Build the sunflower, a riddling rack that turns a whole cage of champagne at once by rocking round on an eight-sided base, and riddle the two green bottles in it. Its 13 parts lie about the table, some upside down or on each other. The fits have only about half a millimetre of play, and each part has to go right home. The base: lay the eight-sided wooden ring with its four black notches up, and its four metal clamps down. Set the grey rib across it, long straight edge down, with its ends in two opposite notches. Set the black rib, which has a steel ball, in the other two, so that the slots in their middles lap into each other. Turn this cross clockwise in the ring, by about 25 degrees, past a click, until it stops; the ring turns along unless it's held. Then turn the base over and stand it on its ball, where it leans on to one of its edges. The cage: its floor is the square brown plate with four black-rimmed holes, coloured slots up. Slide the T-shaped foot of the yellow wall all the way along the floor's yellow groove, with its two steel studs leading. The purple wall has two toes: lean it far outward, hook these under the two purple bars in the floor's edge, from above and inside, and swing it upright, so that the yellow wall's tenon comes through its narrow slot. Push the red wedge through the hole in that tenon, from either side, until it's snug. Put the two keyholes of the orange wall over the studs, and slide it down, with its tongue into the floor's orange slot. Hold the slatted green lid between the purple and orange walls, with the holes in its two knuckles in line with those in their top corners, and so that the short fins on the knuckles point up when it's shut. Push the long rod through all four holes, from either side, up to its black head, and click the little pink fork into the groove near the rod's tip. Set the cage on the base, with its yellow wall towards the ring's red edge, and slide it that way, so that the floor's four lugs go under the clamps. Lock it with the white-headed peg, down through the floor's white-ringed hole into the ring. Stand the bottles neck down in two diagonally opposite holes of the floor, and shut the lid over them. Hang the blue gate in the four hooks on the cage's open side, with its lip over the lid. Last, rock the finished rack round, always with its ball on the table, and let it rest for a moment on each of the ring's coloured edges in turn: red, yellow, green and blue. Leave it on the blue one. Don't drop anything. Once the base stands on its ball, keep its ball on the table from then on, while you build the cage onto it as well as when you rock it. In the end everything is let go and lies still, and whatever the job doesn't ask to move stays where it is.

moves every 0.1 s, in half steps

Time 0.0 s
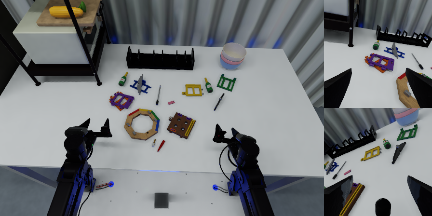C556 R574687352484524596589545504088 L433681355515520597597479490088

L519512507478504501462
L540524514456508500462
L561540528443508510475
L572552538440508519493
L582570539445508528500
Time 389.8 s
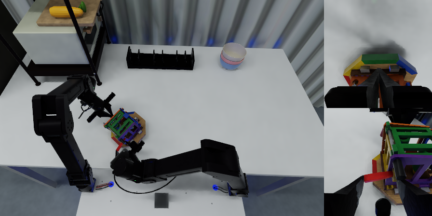C556 R459694329448544573568469567052 L445697368550586492564470571000

R500498498485500510490
R498498498486498512490
R497498496484498512490
R495498497487498510490
R495500495489498508490
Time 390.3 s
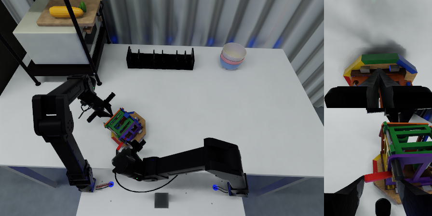C556 R459694330446545571570476568051 L445697368550586492564470571000

R495502495493498505490
R495502497493498505490
R495500497493498505490
R495500495493498505490
R495502495494498503490
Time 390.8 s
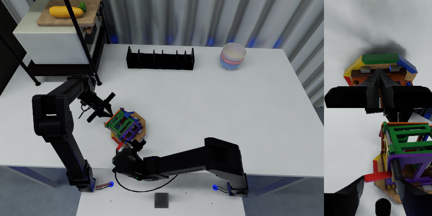C556 R459693330446546571570478568051 L445697368550586492564470571000

R495504495
R495504495
R495504495
R495504495
R495502497
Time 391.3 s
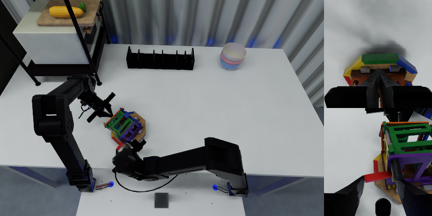C556 R459694330446546570570479568051 L445697368550586492564470571000

R497502496
R497502496
R497500496
hold
R498500498496498503490
R498498498495498505490
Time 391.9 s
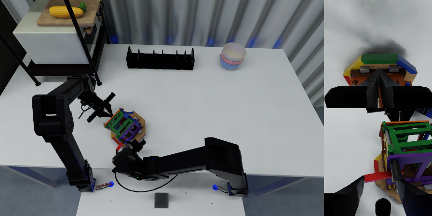C556 R459694329445547569570480569051 L445697368550586492564470571000

R498498498493498507490
R500496498491500509490
R500498498495500507490
hold
hold
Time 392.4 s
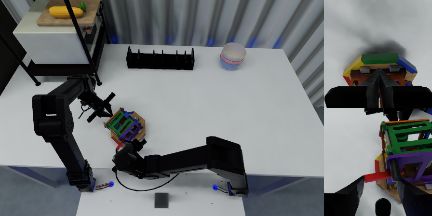C556 R459693330444547568571485569051 L445697368550586492564470571000

hold
R500500498498498500514
R500500498498498500514
R505496503504502499510
R510492511508508499500
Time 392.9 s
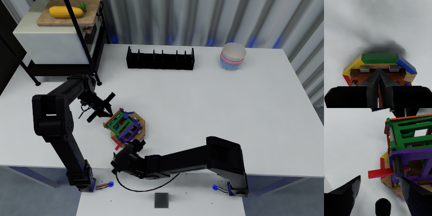C556 R458695328440549563568490572063 L445697368550586492564470571000

R508490513508508499500
R508492513508506499500
R505492509506504499500
R510490499
R515486490
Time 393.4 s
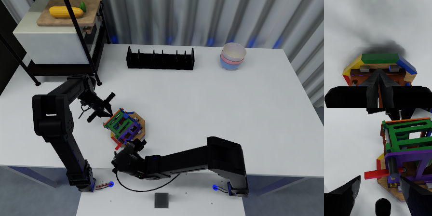C556 R459693328442547567570487570063 L445697368550586492564470571000

R516488486
R512494488
R511498492
R511498490
R512496488
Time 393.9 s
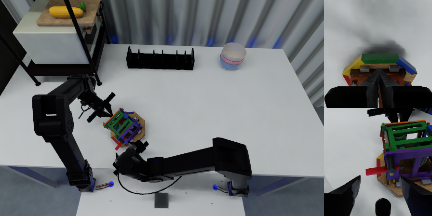C556 R461691326442547567570487570063 L445697368550586492564470571000

R512496488
R511496490
R507498495
R506500499
R504502501
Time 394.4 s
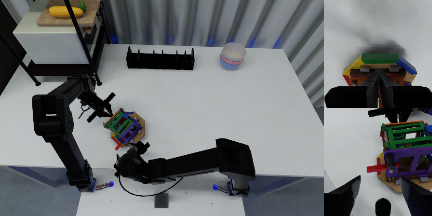C556 R463690324442547567570487570063 L445697368550586492564470571000

R504504499
R504502499
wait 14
L510512501
L522526501
L522528501
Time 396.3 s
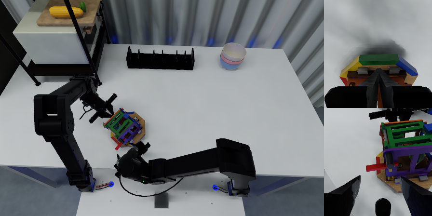C556 R463690324442547567570487570063 L447700368550586492564469570000

L514526502
L505518503496500499500
L500514502492500497500
L500512502487502496500
L498512500485502494500
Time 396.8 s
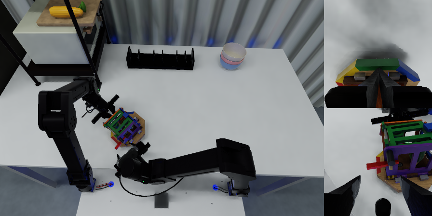C556 R463690324442547567570487570063 L448703369551585488564471571000

L498512500485502494500
L498512498485500492500
L500512498485502492500
L500512498483502492500
L500510498483502492500
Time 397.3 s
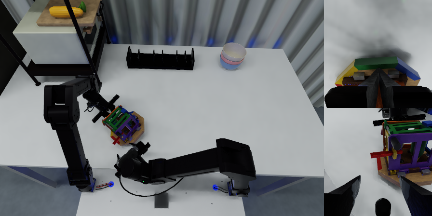C556 R463690324442547567570487570063 L448706370555581479564476573000

L497510496485500494500
L497502494489500495500
L497496494492500499500
L499488494494500499500
L499482492
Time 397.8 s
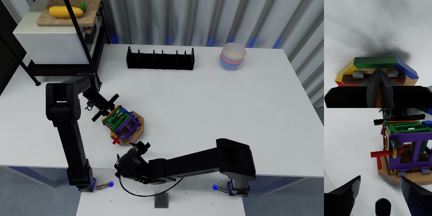C556 R463690324442547567570487570063 L448705370557578475563478574000

L499488492
L499494494
L499498496
L497498496
L497498496
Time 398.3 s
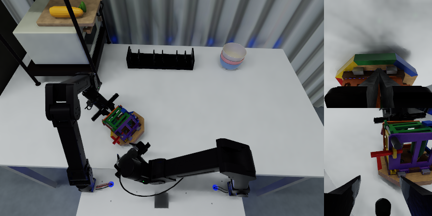C556 R463690324442547567570487570063 L448703370557578475563478574000

L499500494
L499500496
hold
hold
hold
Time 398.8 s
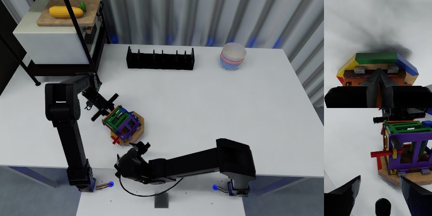C556 R463690324442547567570487570063 L448703370557578474563479575000

hold
R494470501500500500490 L489484506
R490438501500500500490 L475468512
R486394514499496494481 L465460511508500501540
R486374528498492484481 L462462505514502502540
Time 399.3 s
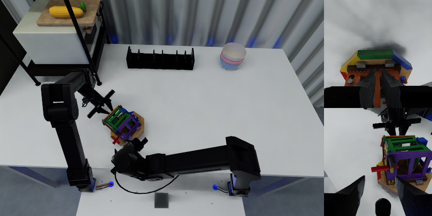C556 R461676325442548566569486571044 L443698372558578477562476575019

R484410571493474463481 L456460506525502503540
R483458607486458443481 L453456509533502501521
R498508630479442438481 L451458509537502503507
R514532625473434441482 L453458513541504502500
R537536616470430460486 L454458515541504502500
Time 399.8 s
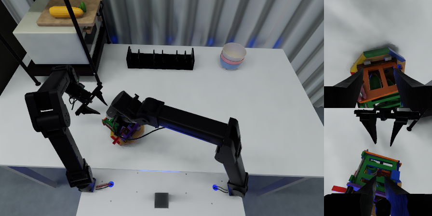C556 R459666354446575539537479591009 L433687373557582497562459566050

R552536608468430476489 L454456517542502500500
R560552595469436494495 L460460514538502501500
R560568584471442506500 L464464513535502501500
R536598541481460509500 L481480511522504501500
R514618510491476509500 L493492509512502500500
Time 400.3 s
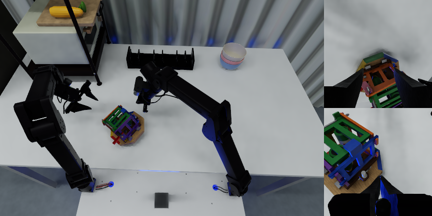C556 R474683376443582502502499600000 L425680375558580514562445556050

R494596487497486508500 L501498506506502501500
R490558489501490510500 L501498506
R491516495503494510500 L501496506
R492498497501496508500 L499498506
R492492497499496506500 L501498504
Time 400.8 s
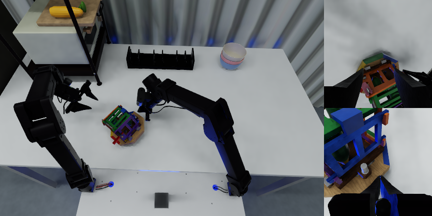C556 R474695374441581500499498600000 L425680375557580515563445555050

R493494497499496504500
R495496497
R495496497
R495498497
hold
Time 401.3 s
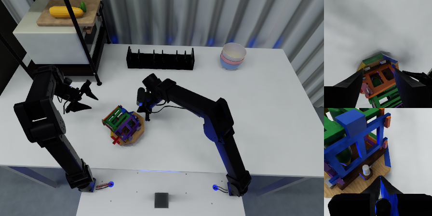C556 R473694374440580499497499600000 L425680376557580516563444554050

hold
hold
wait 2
R488510500
R474520500
R471526498
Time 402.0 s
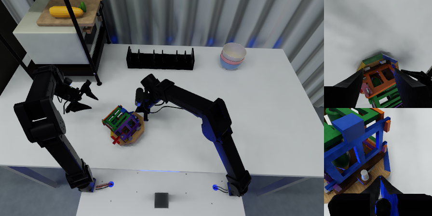C556 R470696374439579499496499600000 L425680376557580516563444554050

R479526497
R490516503498502500500
R499512506496504501500
R501512506492504501500
R503512506488502504500
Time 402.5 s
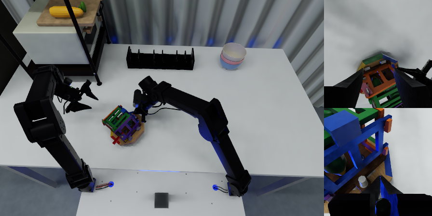C556 R468699374438578497497501600000 L425680376557580516563444554050

R503514506486502504500
R505514503486502502500
R505514503486502502500
R506518501486502500500
R508520503484504500500
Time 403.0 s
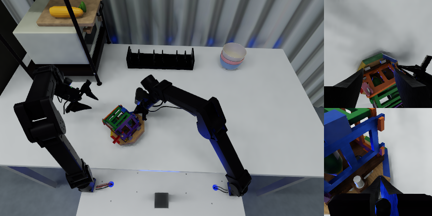C556 R468700375434575490497510599000 L425680376557580516563444554050

R510520503484504500500
R508518501484502500500
R508518499484502498500
R506510497490502497500
R505502495494500499500
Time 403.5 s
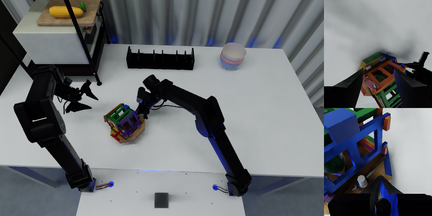C556 R469703376433573485498518598000 L425680376557580516563444554050

R504490497
R504480497
R504486497
R503496495
R504498497
